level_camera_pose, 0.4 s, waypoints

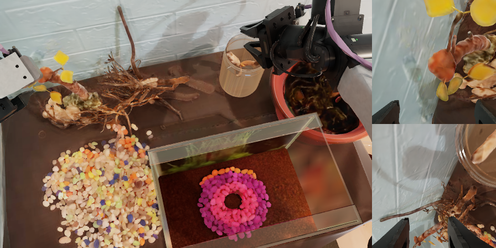R 119 526 398, -58 60 55, 31 79 -53, 29. L -313 544 314, 22 71 67, 51 50 -70, 55. Camera 754, 0 92 38, 100 0 0
R530632349442560555531579447029 L422636328522571567551550430055

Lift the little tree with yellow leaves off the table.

R528627347437554556542584466027 L423640331529573562536552422056
